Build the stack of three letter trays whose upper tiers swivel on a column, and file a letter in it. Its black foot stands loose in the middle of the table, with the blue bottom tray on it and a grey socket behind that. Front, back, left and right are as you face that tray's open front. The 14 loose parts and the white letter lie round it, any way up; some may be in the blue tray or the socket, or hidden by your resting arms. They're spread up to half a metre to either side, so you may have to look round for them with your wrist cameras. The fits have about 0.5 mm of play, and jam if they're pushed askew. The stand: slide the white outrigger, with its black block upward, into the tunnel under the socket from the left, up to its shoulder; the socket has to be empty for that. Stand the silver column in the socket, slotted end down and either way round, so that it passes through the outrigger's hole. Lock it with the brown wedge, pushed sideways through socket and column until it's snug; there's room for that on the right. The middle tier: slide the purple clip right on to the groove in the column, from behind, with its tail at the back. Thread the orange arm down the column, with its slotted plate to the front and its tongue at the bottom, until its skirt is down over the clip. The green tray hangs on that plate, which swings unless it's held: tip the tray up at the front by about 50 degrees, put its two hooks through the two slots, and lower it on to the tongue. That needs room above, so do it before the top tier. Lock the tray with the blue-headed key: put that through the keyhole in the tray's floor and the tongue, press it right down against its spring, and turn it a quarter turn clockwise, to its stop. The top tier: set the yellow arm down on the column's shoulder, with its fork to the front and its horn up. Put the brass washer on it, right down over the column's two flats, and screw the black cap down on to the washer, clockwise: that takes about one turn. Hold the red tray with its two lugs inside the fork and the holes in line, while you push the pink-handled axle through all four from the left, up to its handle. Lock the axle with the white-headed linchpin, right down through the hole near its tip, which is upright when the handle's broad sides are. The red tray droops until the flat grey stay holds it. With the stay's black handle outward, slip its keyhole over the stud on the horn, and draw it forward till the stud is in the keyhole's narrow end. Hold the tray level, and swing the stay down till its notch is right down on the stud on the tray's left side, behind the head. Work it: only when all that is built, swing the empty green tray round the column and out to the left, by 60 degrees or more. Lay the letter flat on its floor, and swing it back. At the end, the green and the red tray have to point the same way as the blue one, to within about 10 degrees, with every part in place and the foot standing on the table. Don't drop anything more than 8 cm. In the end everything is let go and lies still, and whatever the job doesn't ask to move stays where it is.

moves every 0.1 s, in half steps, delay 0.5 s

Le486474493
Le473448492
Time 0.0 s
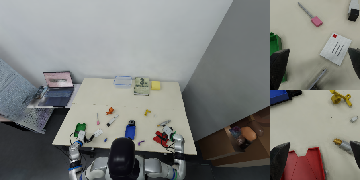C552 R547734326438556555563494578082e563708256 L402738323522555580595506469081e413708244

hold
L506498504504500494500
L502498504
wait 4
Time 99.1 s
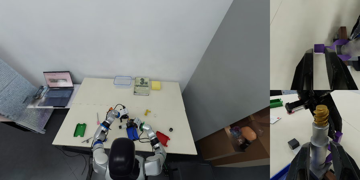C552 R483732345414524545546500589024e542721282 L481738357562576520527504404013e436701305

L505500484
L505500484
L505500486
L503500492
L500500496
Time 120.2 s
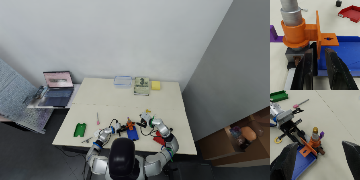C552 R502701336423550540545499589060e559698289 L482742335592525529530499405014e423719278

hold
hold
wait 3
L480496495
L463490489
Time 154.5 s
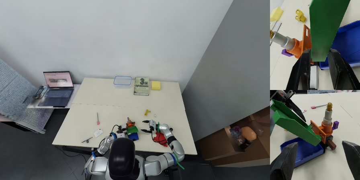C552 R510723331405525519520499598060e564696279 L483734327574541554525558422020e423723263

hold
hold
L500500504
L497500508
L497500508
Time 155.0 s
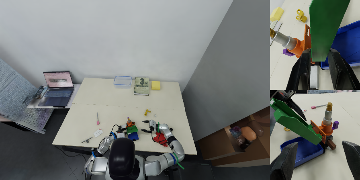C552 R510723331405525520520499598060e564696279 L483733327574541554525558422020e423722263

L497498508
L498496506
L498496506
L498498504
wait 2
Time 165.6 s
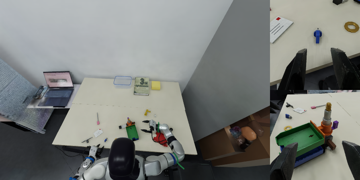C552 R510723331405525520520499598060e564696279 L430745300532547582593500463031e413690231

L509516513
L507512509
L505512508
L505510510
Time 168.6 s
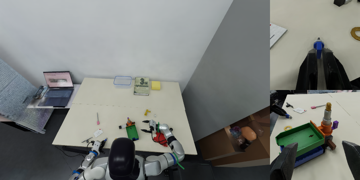C552 R510723331405525520520499598060e565696279 L434750309536546581591500459006e411698237

R504496496 L573450518508526495495
R504496496 L573450516509526493495
R504494496 L554466508504518494495
R504494496 L552466508504516494495
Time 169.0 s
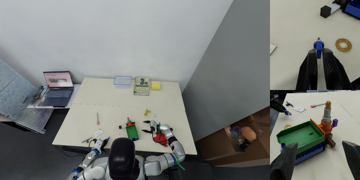C552 R512723330406526520521499598060e565696278 L442743311545543578586500450006e409695239

R504494496 L559462511504520494495
R506494496 L573452514506526494495
R504496498 L554468506502518496495
R504496498 L554472502502520496495
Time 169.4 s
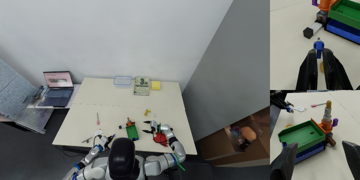C552 R513722329406527520521500598060e566695277 L453735314557538573579502438006e407695243

R506496498 L560470503504524498495
R506496496 L568462505508528499495
R508494497 L571470495506532504495
R510494497 L575472490507538509495
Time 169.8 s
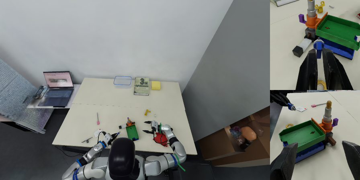C552 R514722329406527520521500598060e566694277 L464727317567533567570504428006e406697250

R508494497 L573478484507542513495
R508494497 L568486479507542515495
R508494497 L564490477507540517495
R510494497 L562488479509540517495
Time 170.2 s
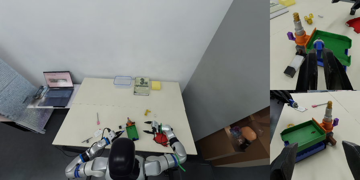C552 R515722328406527520520500598060e566694276 L474721319576529558559508420006e406700259

R510494497 L560490480511540519495
R508494497 L556492482511540519495
R508496497 L547498488510538521495
R508496497 L539500493512536523495
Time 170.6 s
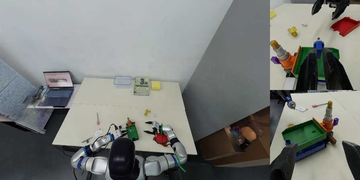C552 R516721327406526520520500598060e567693275 L487716317586531540537517409006e409702272

R508496497 L524506498514534527495e530464556
R510494499 L516508499516532529495
R508494499 L508512503516530529495
R508496499 L506510502516530529495
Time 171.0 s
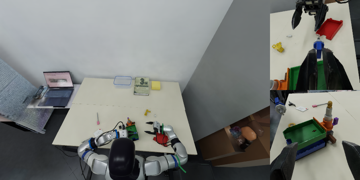C552 R517720327406526520520500598060e567693275 L497713314591536522513525404006e414703285

R510498499 L504510504516530529495
R510496497 L504508504518530529495
R510496499 L504508506518530527495
R508496499 L504506506520530528495
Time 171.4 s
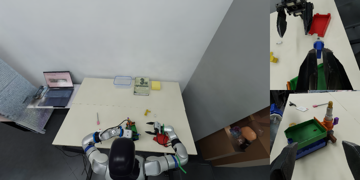C552 R518720326405526519520500598060e567692274 L502714312586551503484533407006e420697296

R506496498 L503506508520530528495
R508498499 L503506510520530530495
R508498499 L499508518522528530495
R506496498 L494508524524526530495
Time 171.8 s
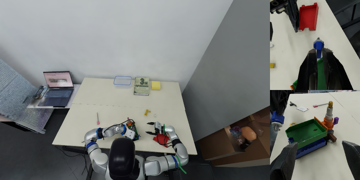C552 R520720325405526519520500598060e568692273 L503717311575566492460535415006e425692302

R508498501 L486510531528522530495
R506498500 L483510537530518532495
R506498498 L479510543532516532495
R506498500 L479510545532516532495
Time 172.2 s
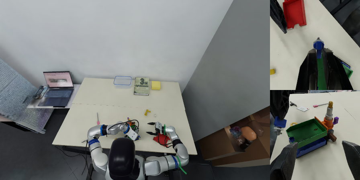C552 R520719325405526519520500598060e568691273 L503719310560579485439533428006e430687307

R506498500 L476510546532514532495
R506498500 L478510548532514532495
R506498500 L476508548534514533495
R508498501 L478508548532516530495
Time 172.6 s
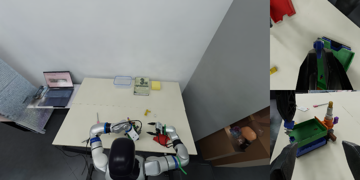C552 R521719325405526519520499598060e568691273 L500723314541591490423528442006e435682309

R506498500 L485500537525510520495
R506498500 L489498533521508516495
R504498498 L492494531521508516495
R504498498 L493494534521508516495
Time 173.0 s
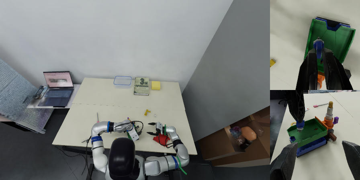C552 R521719324405526519520500598060e568691272 L495727319520598502413519454006e440678311

L496492530519506513495
L496492528517506511495
L496490526517506509495
R502498498 L496490528517506509495e516474497
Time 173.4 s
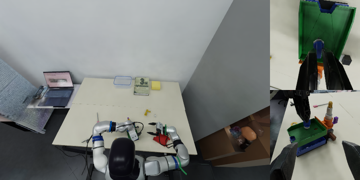C552 R522719324405526520520499598060e568691272 L491730324507599512408511462006e443676311

R502498498 L498490528517506509495e518472497
L500490520512504507495
L503490514506500502495
L505486512
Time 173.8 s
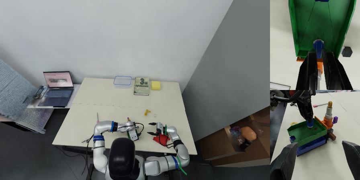C552 R522719324406526520521499598060e568690272 L490732327499598519405505468006e445675311

L507484513506498496495
L507484511506498496495
L507484511506500496495
L507486509
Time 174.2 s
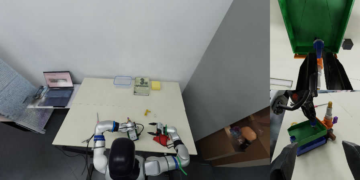C552 R523718324405526520521499598060e568690272 L488732329493597525404501472006e447673311

L506492506
L504494504
hold
hold
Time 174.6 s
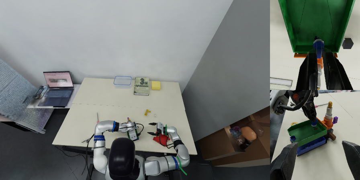C552 R523718324405526520521500598060e568690272 L488732330493596526404501471006e447672311

hold
hold
L498506502
L498512502502500502495
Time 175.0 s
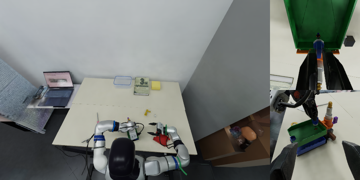C552 R523718324405526520521500598060e568690272 L489731330494596528404502471006e447672311

L498516504
L496516502
L498510502
L498506502
L498504500
L498504500
L498504500
L498504500
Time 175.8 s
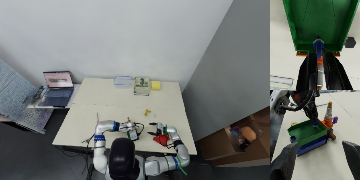C552 R523718324405526520521500598060e568690272 L489732330494596527404502471006e448672311

hold
hold
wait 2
L500500500502500502495
L500502500
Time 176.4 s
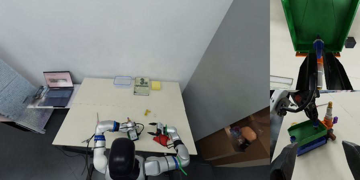C552 R523718324405526520521500598060e568690272 L489733331493596528404502471006e448673311

L500504502
L500506504
L500510502
L500514502
L502510502
L500504502
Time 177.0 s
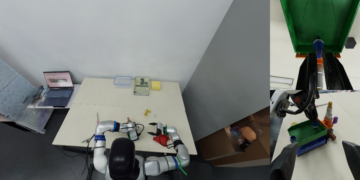C552 R523718324405526520521500598060e568690272 L489733331493596528404501471006e448673312

hold
hold
hold
L500506502
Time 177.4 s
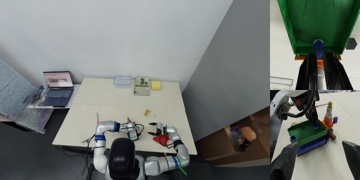C552 R523718324405526520521500598060e568690272 L489735331493596529404501471006e449674312

L500512502
L500514502
L500508500
L500504500
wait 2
L500506500500508502495
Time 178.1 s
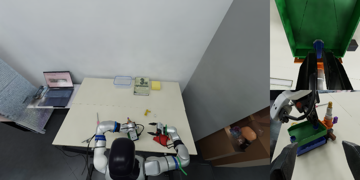C552 R523718324405526520521500598060e568690272 L489736331493596528404501471006e449674312

L498508500500518502495
L498506500500532502495
L498506500500540502495
L496506498500544504495
L496506498498544504495
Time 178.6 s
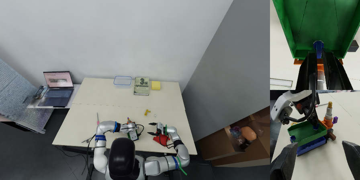C552 R523718324405526520521500598060e568690272 L489737331493595529404501472006e449675312

L496506498498544504495
L496506498498544504495
L496506498498546504495
L494506498498546504495
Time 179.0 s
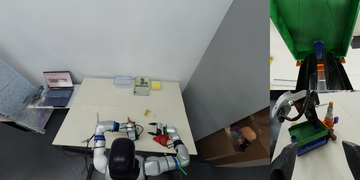C552 R523718324405526520521500598060e568690272 L489737331497595530401500489006e447674312

L494506498498544504495
L494506498498544504495
L494506500498544504495
L494506500498544504495e494504500
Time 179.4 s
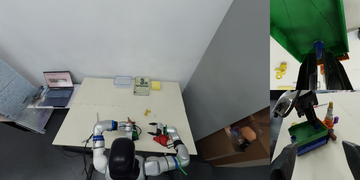C552 R523718324405526520521500598060e568690272 L488737331503595530401499515006e445672311

L494506500498544504495e496506500
L494506500498544504495
L494506500498544506495
L494506500498542506495
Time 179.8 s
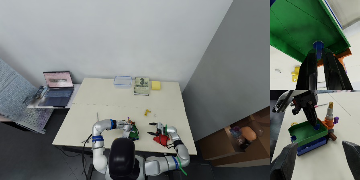C552 R523718324405526520521500598060e568690272 L488737332510595528409498541006e444670310

L494506500500542506495
L494506500500544506495
L494506500500544506495
L494506500500544506495
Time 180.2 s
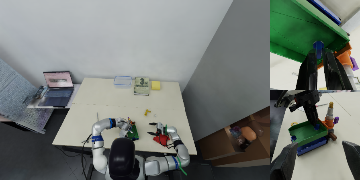C552 R523718324405526520521500598060e568690272 L488737332517596524423497564006e443670310

L494506500500544506495
L494506502500544506495
L494506500500530504495
L494506500500514504495
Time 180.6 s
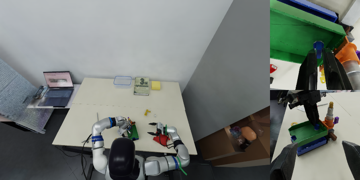C552 R523718324405526520521500598060e568690272 L488737332521596519442496582006e444669310

L496506498
L496506498
L496506498
L496506498
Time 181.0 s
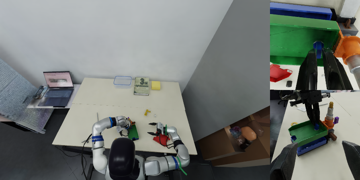C552 R523718324405526520521500598060e568690272 L488737332524596513465496593006e444668310

L496506498
L494506498
L496506498
L496506498
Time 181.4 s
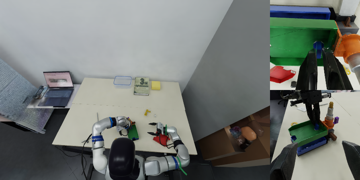C552 R523718324405526520521499598060e568690272 L488737332524596512468496595006e444668310

L496506498
L496506498
L496506498
L496506498500500502514
L496506498500500502507
L494506498
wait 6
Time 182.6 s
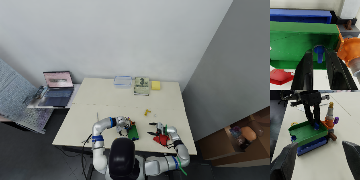C552 R523718324405526520521499598060e568690272 L487738332523597512469496595013e444668310

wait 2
L496480498
L492460495
L496450476505490490500
L507452456507482483500
L514464453504470480500
L521474461499464482500
L518486477493458485507
L513490485489454487507
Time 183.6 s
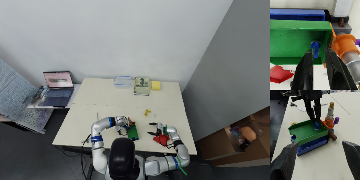C552 R523718324405526520521499598060e568690272 L486734333523596515468493594013e442666309

L511494489487454489514
L507496490487454489511
L507498490487454489516
L507498492487452489511
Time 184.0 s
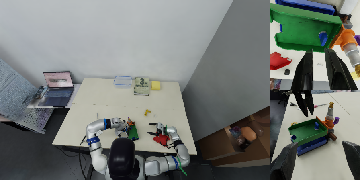C552 R523718324405526520521499598060e568690272 L487728327528593524451493587014e437663306

L507498490485452491509
L507498492485452491500e496520506
L507500492484452493500e498522506
L510496495485454491500
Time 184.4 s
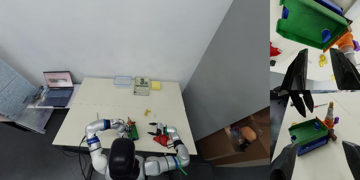C552 R523718324405526520521499598060e568690272 L488726326527592527429500571030e436663306

L510494497484456493500
L508498497480456495500
L508500497480456496500
L508498501480454496500
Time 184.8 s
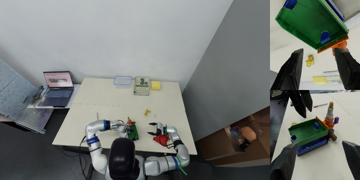C552 R523718324405526520521499598060e568690272 L488726326523593529412507548041e435665307

L506498500480454496500
L506500500478454496500
L506500500478454498500
L508500503480454498500
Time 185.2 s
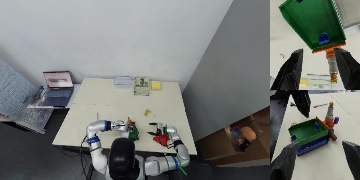C552 R523718324405526520521499598060e568690272 L489725326518595527403512522041e436667308

L505506510478458502500
L501510514478464504500
L501510514482474505500
L501508512488486505500
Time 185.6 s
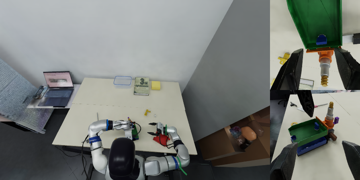C552 R523718324405526520521499598060e568690272 L489725327512597521401513494041e439667309

L501508510490494505500
L499510510490498505500
L497512510490500505500
L499512508490500505500
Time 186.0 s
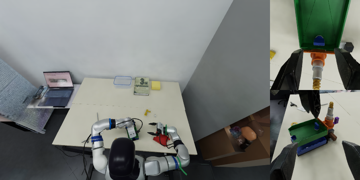C552 R523718324405526520521499598060e568690272 L490726329505599512405508470041e443669310

L502508504492500503500
L502504500
L502502498
L504502494
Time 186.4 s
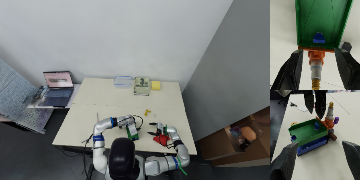C552 R523718324405526520521499598060e568690272 L489727332501600508406503465041e446670311

L504502494
L504502494
L504502496
hold
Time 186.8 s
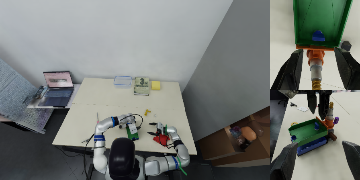C552 R523718324405526520521499598060e568690272 L489728333498600505406500465041e448672311

hold
hold
hold
L500510498500506500495
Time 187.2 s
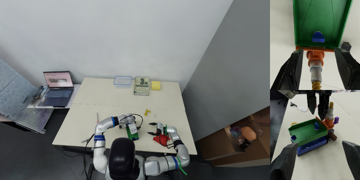C552 R523718324405526520521499598060e568690272 L489729333498600504406500465041e448672311

L500520498500510500495
L498524500502512500500
L496522504504510500500
L496514504504506500500
L496514504
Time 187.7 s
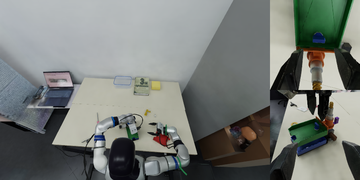C552 R523718324405526520521499598060e568690272 L489729333498600503406500465041e448672311

L496514504
L496518504
L498516504
L498512504
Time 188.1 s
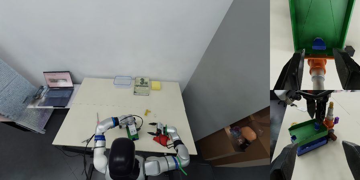C552 R523718324405526520521499598060e568690272 L489732332500600502405500470037e448674312

L496506504
L496502504
L496502504
L496502504
